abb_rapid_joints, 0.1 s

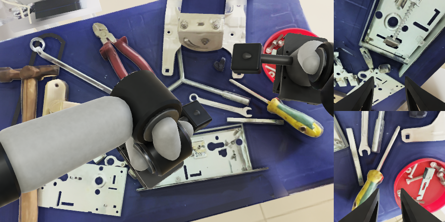R joints -50 35 -58 -93 -9 45 -61, 514 -122 84, 11 13 -99, 99 -10 10, 27. L joints -68 26 -84 -85 87 73 13, 365 106 70, -12 12 -99, -77 -63 1, 39. Camera 292 30 674, 26 7 -96, 5 -100 -6
T_ROB_R: MoveAbsJ [-50.4,35.2,-58.1,-92.7,-8.8,45.4,-61.1], vmax, fine, tool0;
T_ROB_R: g_MoveTo 26.6;
T_ROB_L: MoveAbsJ [-67.6,25.6,-83.7,-85.1,87.2,73.0,13.4], vmax, fine, tool0;
T_ROB_L: g_MoveTo 39.3;

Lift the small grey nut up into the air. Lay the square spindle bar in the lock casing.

T_ROB_R: MoveAbsJ [-49.2,39.0,-59.0,-97.3,-6.1,42.9,-61.7], vmax, fine, tool0;
T_ROB_R: g_MoveTo 27.7;
T_ROB_L: MoveAbsJ [-71.2,25.0,-87.9,-81.7,95.9,70.3,16.3], vmax, fine, tool0;
T_ROB_L: g_MoveTo 40.4;
